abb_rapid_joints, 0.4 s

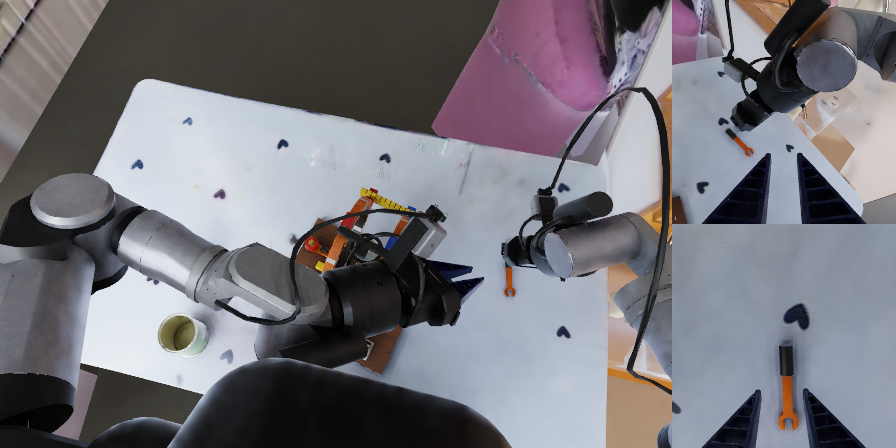R joints -59 -58 65 -71 -74 54 -69, 476 -313 70, 29 6 -96, 13 -99 -2, 33. L joints -71 41 -76 -129 6 50 -9, 339 -164 317, 50 -79 -35, -65 -61 45, 22. Camera 140 -12 915, 36 8 -93, 23 -97 0
T_ROB_R: MoveAbsJ [-58.8,-57.9,64.9,-71.0,-74.5,54.4,-68.9], vmax, fine, tool0;
T_ROB_R: g_MoveTo 33.5;
T_ROB_L: MoveAbsJ [-70.9,40.6,-75.8,-128.9,5.8,50.2,-9.3], vmax, fine, tool0;
T_ROB_L: g_MoveTo 22.3;

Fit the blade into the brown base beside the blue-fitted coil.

T_ROB_R: MoveAbsJ [-58.7,-58.1,65.4,-71.9,-72.7,53.5,-68.0], vmax, fine, tool0;
T_ROB_R: g_MoveTo 33.6;
T_ROB_L: MoveAbsJ [-70.3,40.5,-75.8,-128.9,5.1,50.0,-9.4], vmax, fine, tool0;
T_ROB_L: g_MoveTo 22.5;
